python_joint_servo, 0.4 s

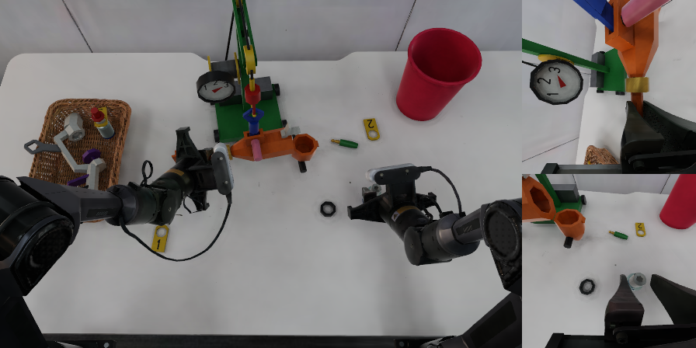R joints 10 103 -17 5 -39 -5, 318 -254 69, 70 11 -71, 16 -99 0, 42. L joints -33 113 -43 -20 -28 77, 388 90 99, 72 -29 -63, -68 -17 -71, 16. Camera -8 -24 853, 43 1 -90, -1 -100 -2
right.servo_j([0.172, 1.803, -0.305, 0.079, -0.672, -0.084])
right.gripper.move(0.042)
left.servo_j([-0.581, 1.970, -0.755, -0.343, -0.482, 1.349])
left.gripper.move(0.016)

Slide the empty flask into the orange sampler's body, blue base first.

right.servo_j([0.176, 1.822, -0.318, 0.080, -0.679, -0.078])
left.gripper.move(0.000)
